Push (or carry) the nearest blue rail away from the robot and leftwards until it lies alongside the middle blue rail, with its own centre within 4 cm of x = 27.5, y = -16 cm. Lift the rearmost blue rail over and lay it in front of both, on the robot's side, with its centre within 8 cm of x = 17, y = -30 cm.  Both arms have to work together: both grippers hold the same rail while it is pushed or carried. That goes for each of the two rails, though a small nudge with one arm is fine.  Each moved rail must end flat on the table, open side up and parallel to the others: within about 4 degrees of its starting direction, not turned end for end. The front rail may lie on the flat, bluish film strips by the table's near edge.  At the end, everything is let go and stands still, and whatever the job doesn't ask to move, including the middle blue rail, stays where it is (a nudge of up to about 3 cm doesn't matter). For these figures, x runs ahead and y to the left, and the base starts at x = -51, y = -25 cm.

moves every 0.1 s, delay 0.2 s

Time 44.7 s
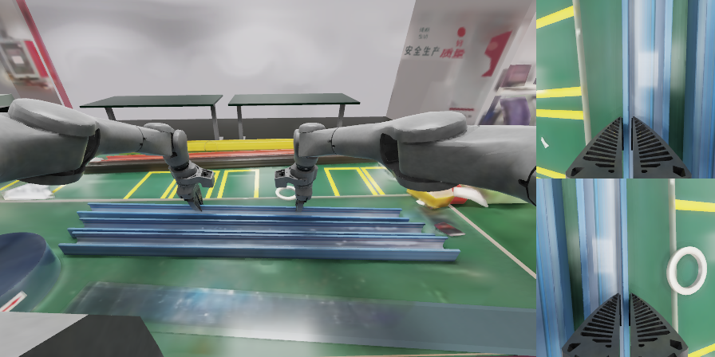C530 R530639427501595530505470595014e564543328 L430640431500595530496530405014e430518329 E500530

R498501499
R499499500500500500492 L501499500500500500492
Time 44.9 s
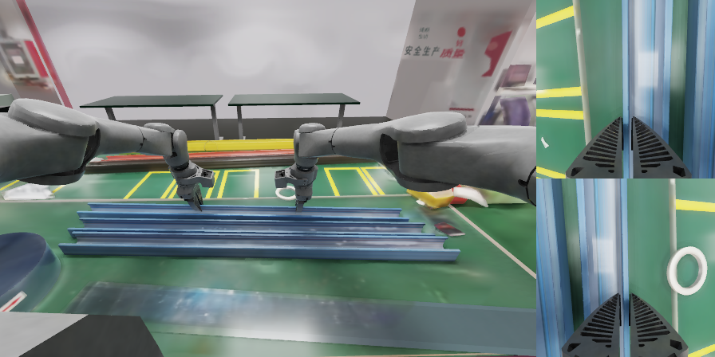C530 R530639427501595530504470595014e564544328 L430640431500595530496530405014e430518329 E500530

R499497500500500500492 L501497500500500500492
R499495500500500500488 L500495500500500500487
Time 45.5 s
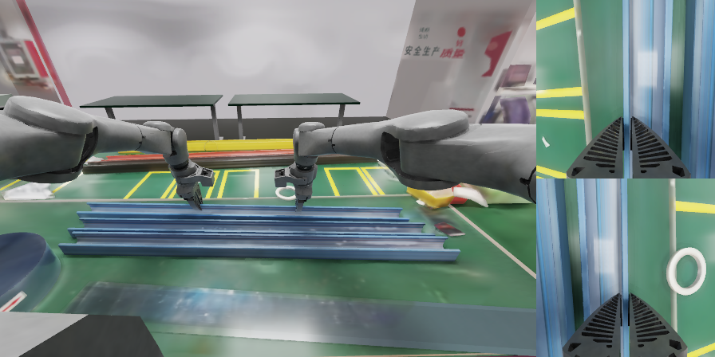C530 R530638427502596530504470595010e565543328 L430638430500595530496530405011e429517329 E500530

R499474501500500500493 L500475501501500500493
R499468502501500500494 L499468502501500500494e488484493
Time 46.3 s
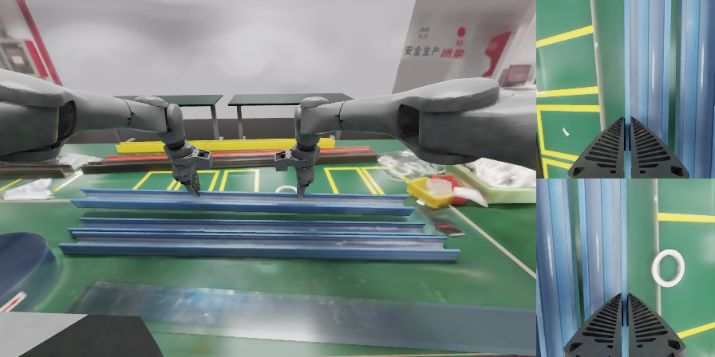C530 R531622427502595530503470595007e570533330 L431622430501596529496529404007e425508326 E500530

R498495501 L499498501
R498495501 L499498501
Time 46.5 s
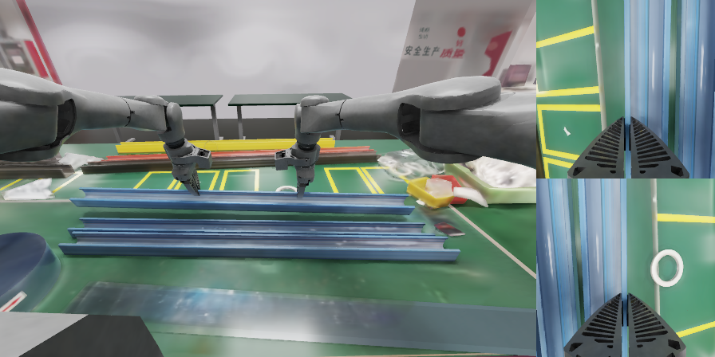C530 R531621427502595530503470595007e570533330 L431621430501596529496529404007e425508326 E500530

R498496501 L499498501
R499497501
R499498500
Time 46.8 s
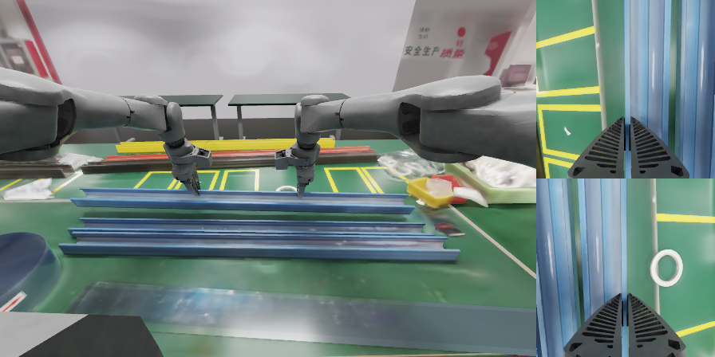C530 R531621427502595530504470595007e570532330 L431621430501596529496529405007e425508326 E500530

hold
hold
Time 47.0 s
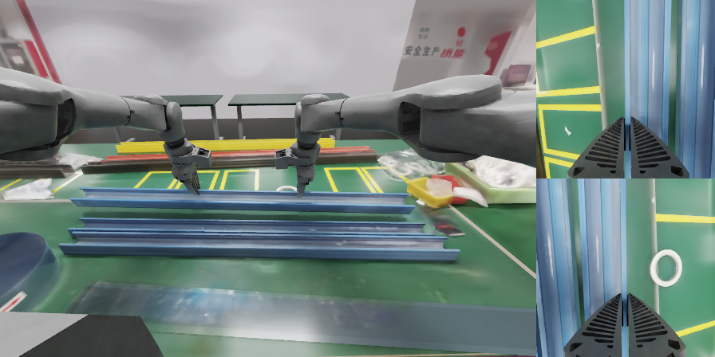C530 R531620427502595530504470595007e570532330 L431621430501596529496529405007e425508326 E500530

hold
R503499496 L503499496
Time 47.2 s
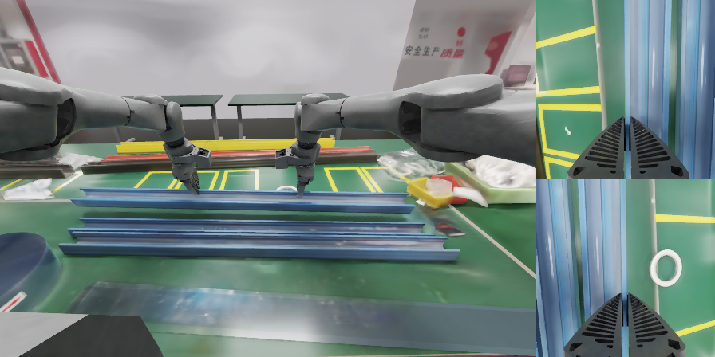C530 R530620427502595530504470595007e570532330 L431621430501596529496529405007e425508326 E500530

R507499493499500500494 L507499492
R517498484497500500494 L517498484498500500494
R524498477497500500494 L524497476497500500494
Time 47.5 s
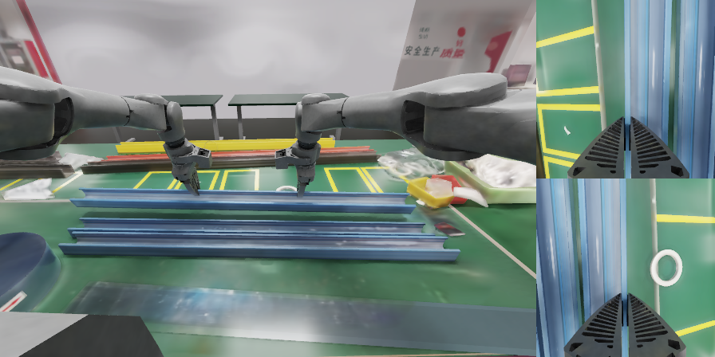C530 R531620426501595530504470595007e571532330 L431621430500596529496529404007e424507325 E500530

R535498466496500499494 L535497466495500499494
R542498460494500499494 L541497459494500499494
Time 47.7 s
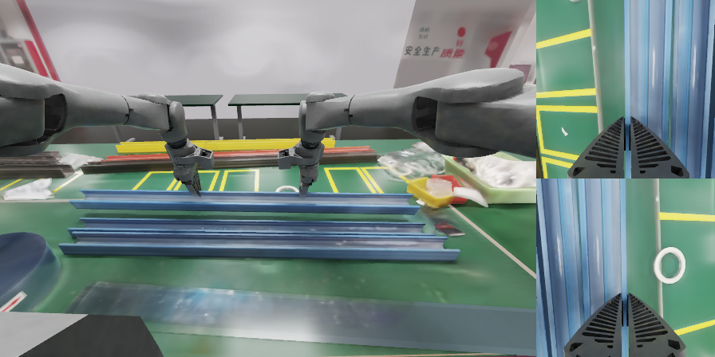C530 R534619422501596528504472596007e577530330 L434620426499596528496528404007e422505324 E500530

R545498456494500500494 L544496455494500499494
R545499453494500500494 L545496452494501499494
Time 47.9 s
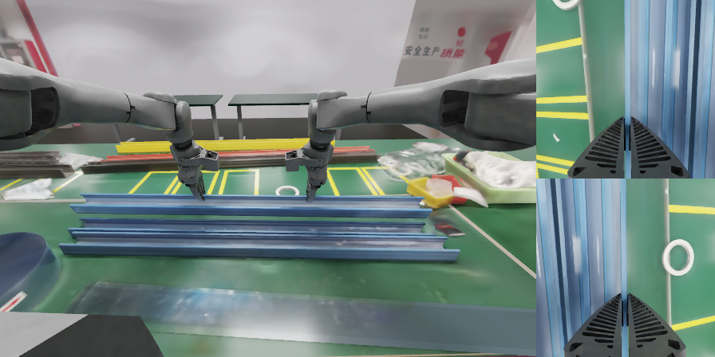C530 R540619415501597525503475597007e587527328 L441620418499597524497524403007e421502322 E500530

R544501451493501500494 L543498451494501499494
R543501451493501500494 L542499451494500499494
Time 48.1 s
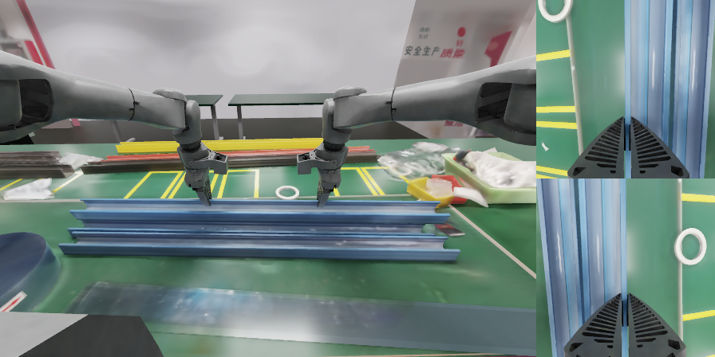C530 R548618406501598521503479598007e597524325 L449619409499598520497520402007e420499321 E500530

R542503450493501500494 L541501451494500499494
R540504448493500500494 L541502449493501500494
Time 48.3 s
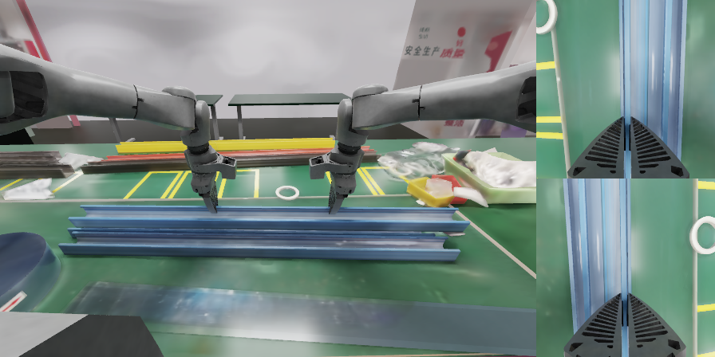C530 R556618396501599516503484599007e606522320 L457619399499599516497515401007e419497320 E500530

R539505448493500500494 L539503449493501500494
R538505449493500500494 L538504449494501500494e504506504
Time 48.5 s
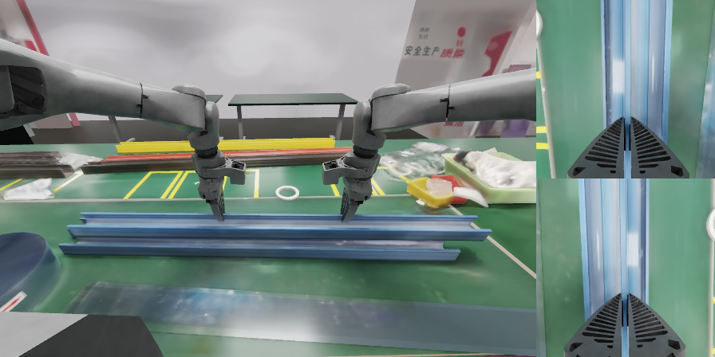C530 R564618386501599511503489599007e614521315 L464620388500599511498511401007e420496320 E500530

R532511456494500500494 L531512455495501500494e504512506
R525517461495500500494 L525521460494500500494
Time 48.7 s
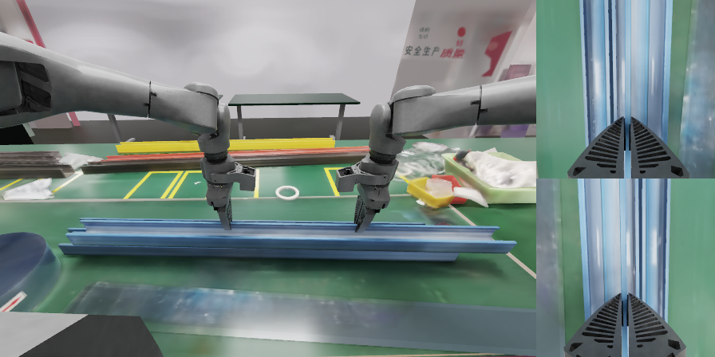C530 R570619378501600508503492600007e619520310 L470620381500600507498507400007e421495321 E500530

R515528475497500500494 L516530474496500500494
R508537486 L509538486
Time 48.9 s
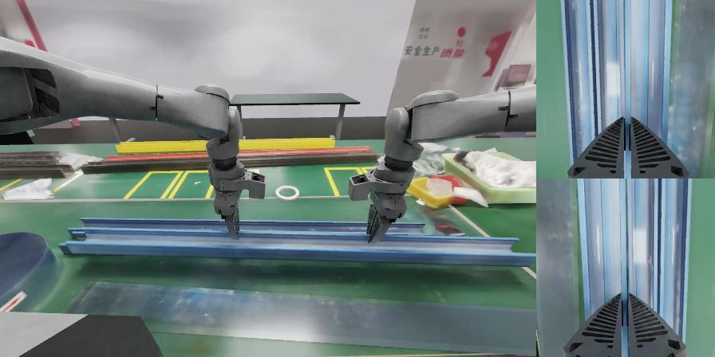C530 R577622367501600503503497600007e625520303 L478622370500600503497503400007e422498322 E500530

R504539491e499511500 L504538490
R503537492e497511503 L503534492
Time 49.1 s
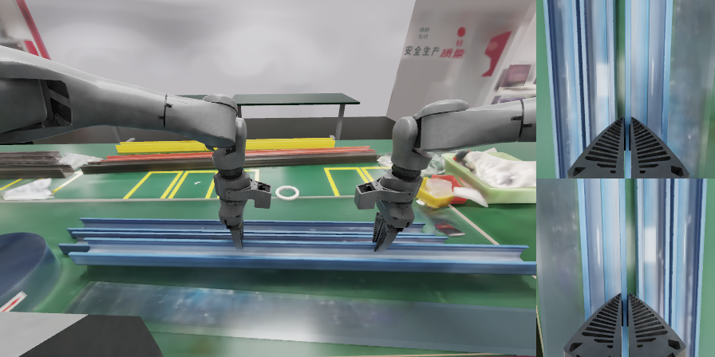C530 R580626364501600502504498600007e627522300 L480628367500600502497502400007e424502324 E500530

R502525496 L502523496
R501517495 L502515497
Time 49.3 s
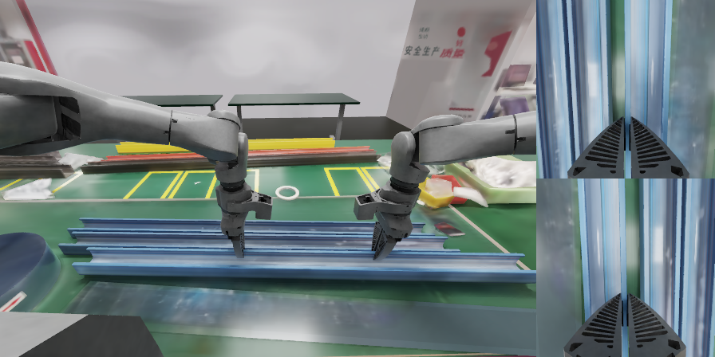C530 R580632363500600502504498600007e627524300 L481633365499600502497502400007e424505325 E500530

R501510496 L502507499e505499502
R502506496 L502503499e504496501
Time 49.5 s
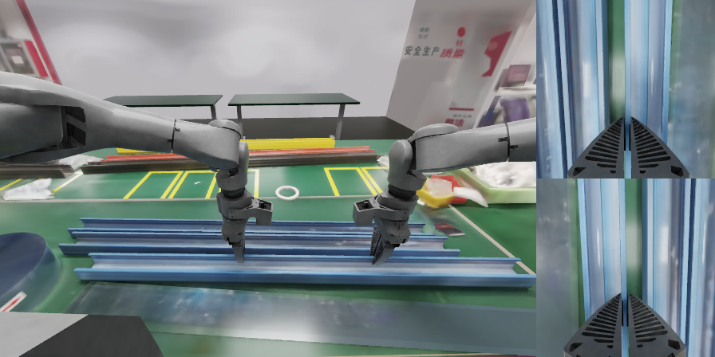C530 R580637363501600502503498600007e627526300 L481638365499600501498501400007e425508326 E500530

R501504497 L502501500
R501503498 L502502499
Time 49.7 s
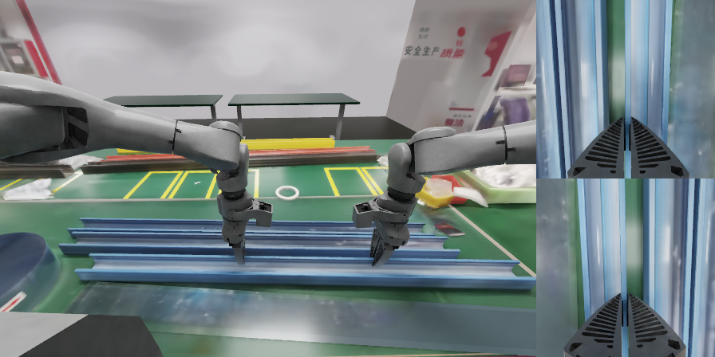C530 R580638363501600502503498600007e627526300 L481639365499600501498501400007e425509326 E500530

R501503497 L502502499
R501503497 L502502499
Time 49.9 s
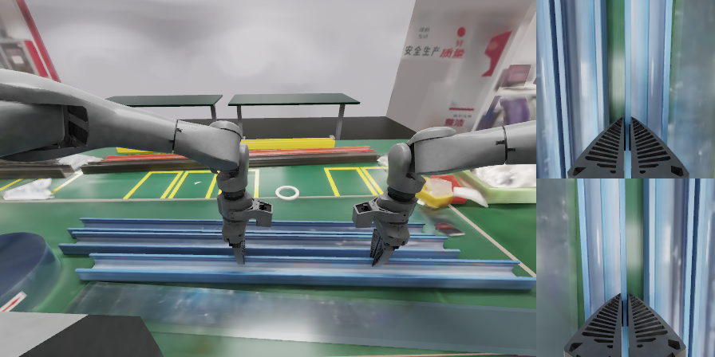C530 R580638363501600501503499600007e627526300 L481639365499600501497501400007e426508326 E500530

R501503498 L502502499
R501502498 L502501499
R501501498
hold
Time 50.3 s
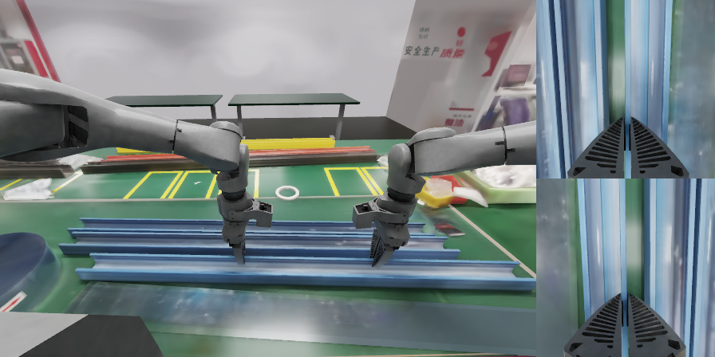C530 R580639362501600501503499600007e627526300 L481640365499600501497501400007e426508326 E500530

hold
R500501500499500500517 L501500499499500500517
R500501500499500500517 L501500499499500500517
R500500499500500500514 L500500499500500500514
hold
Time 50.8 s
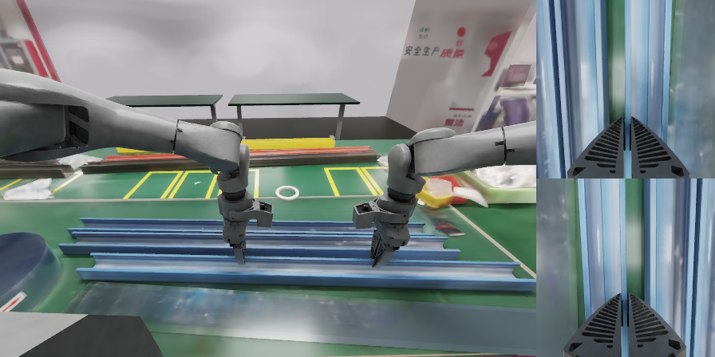C530 R581639362501600501503499600014e627527300 L481640365500600501497501400014e426508326 E500530

hold
L498500501
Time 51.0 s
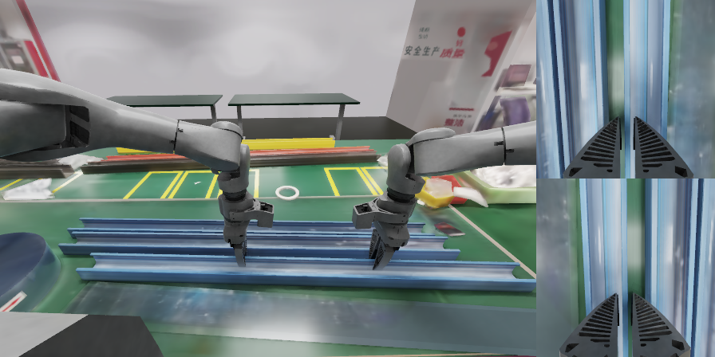C530 R580639362501600501503499600021e627527300 L482640364500600501497501400021e426508326 E500530

hold
R501494501 L499494500
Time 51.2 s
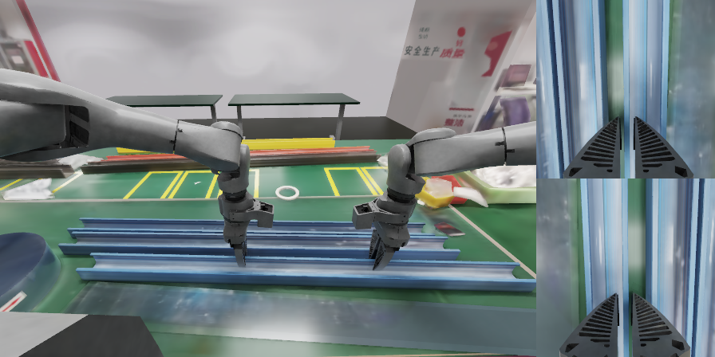C530 R580639362500600501503499600021e627527300 L482640364500600501497501400021e426508326 E500530

R501489501 L499489500
R500474501 L500474500
R500461501 L500462500
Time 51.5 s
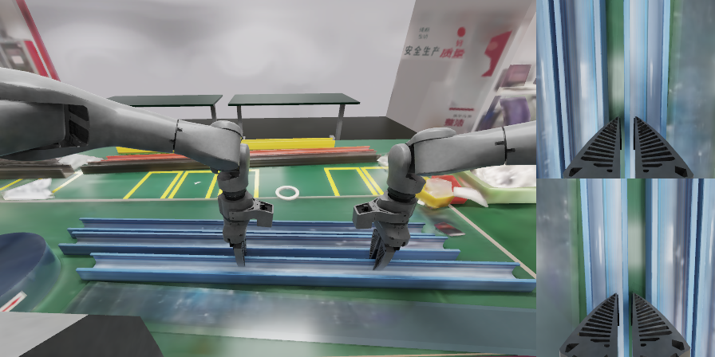C530 R580638362501600500503500600021e627526300 L481639364500600501497501400021e426507326 E500530

R501451495501500500520 L500452494500500500520
R502446487501500500520 L500447485500500500520
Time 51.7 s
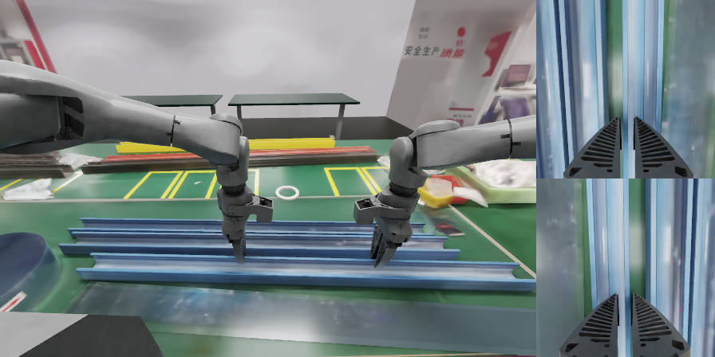C530 R580633361500600500503500600021e627524300 L481633364500600500497500400021e425504325 E500530

R502451482501500500532 L501452480501500500532
R502458481502500500524 L500460479501500500524e492470483
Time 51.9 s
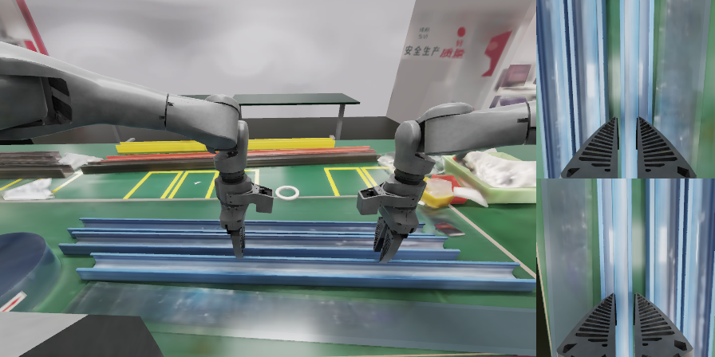C530 R580623358500600499503501600035e629520297 L481624361500600499497499400035e424498323 E500530

R502471486502500500520 L499474484501500500520e497475487
R501481493502500500509e503481490 L499481495502500500510
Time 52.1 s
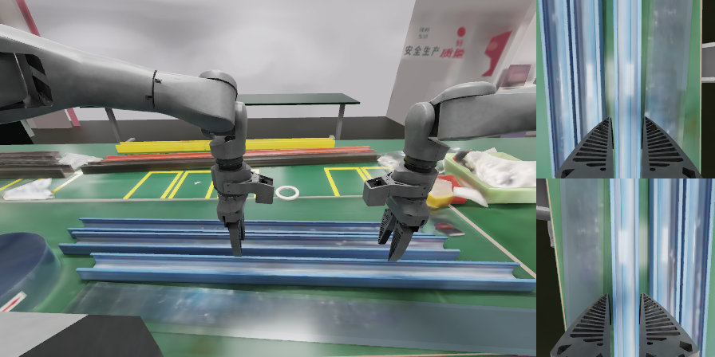C530 R580614354501600499503501600055e631517294 L482615356500600499497499400055e422493320 E500530

R501490498501500500505e500483496 L499491498501500500505
R499489507 L500497500
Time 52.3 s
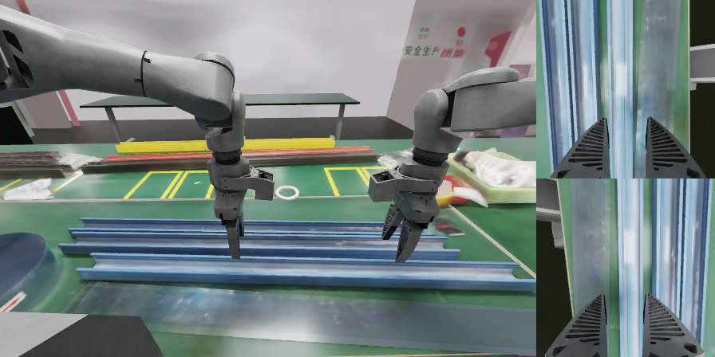C530 R581610350500600499504501600067e632515291 L482610354500600500497500400067e421488317 E500530

R498495504
R498498501
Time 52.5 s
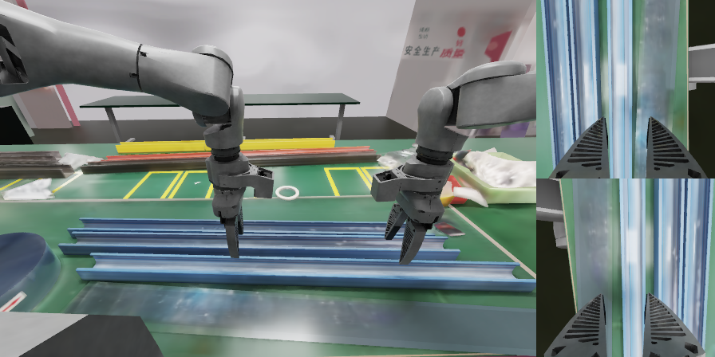C530 R581609350501600500504500600069e632512290 L482609353500600500497500400069e421487316 E500530

R498499501
R499499501
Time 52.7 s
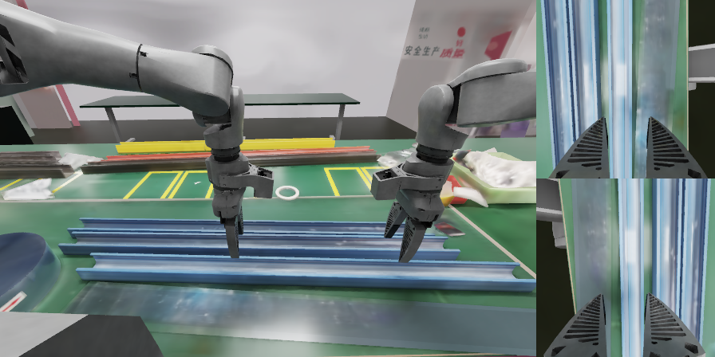C530 R581608351501600500504500600069e632512290 L482609353500600500497500400069e421487316 E500530

hold
hold
hold
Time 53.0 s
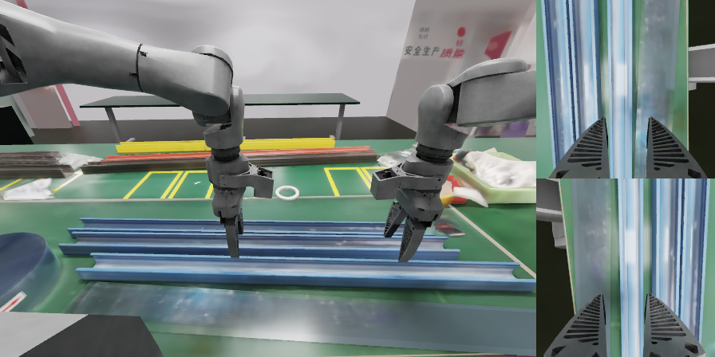C530 R581608351501600500504500600069e632511290 L482609353500600500497500400069e421487316 E500530

hold
hold
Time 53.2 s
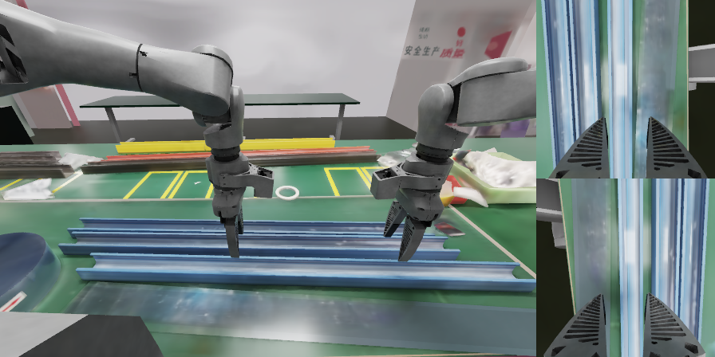C530 R581608351501600501503499600069e632511290 L482609353500600500497500400069e421487316 E500530

hold
hold
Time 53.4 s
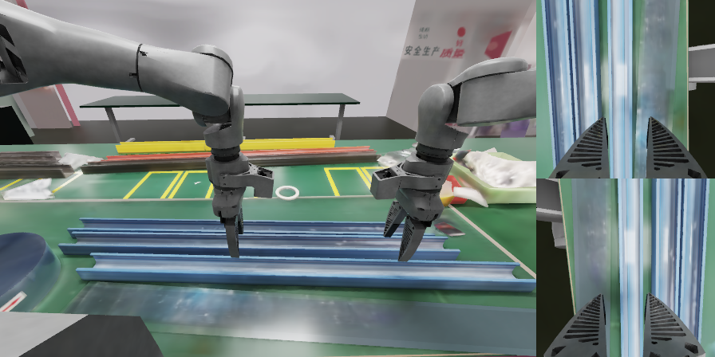C530 R581608351501600501503499600069e632511290 L482609353500600500497500400069e421487316 E500530

hold
hold
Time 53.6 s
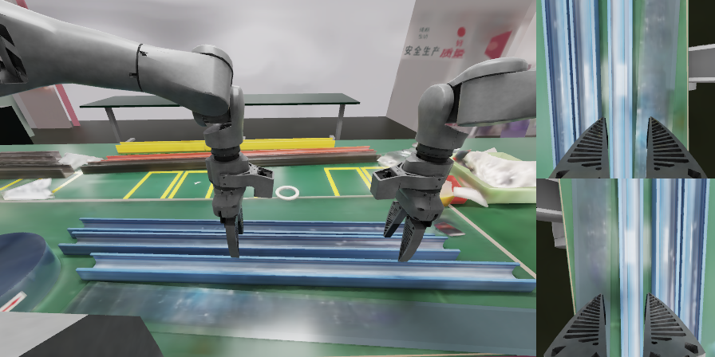C530 R581608351501600500503499600069e632511290 L482609353500600500497500400069e421487316 E500530

hold
hold
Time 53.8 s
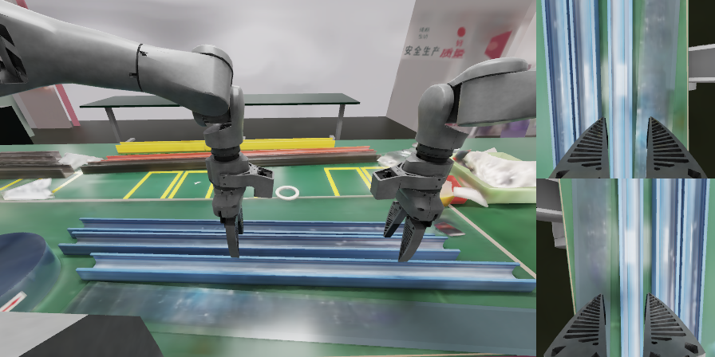C530 R581608351501600500503500600069e632511290 L482609353500600500497500400069e421487316 E500530

hold
hold
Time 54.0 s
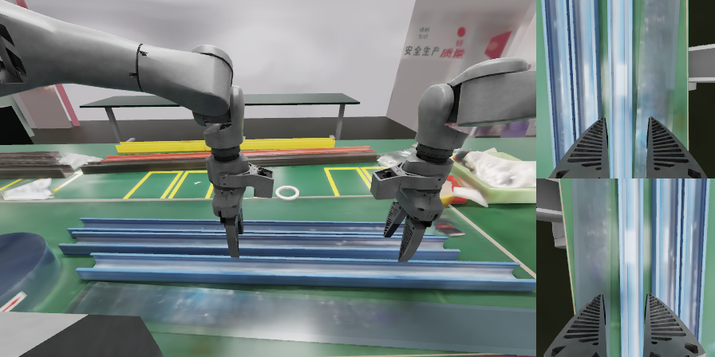C530 R581608351501600500503500600069e632511290 L482609353500600500497500400069e421487316 E500530

hold
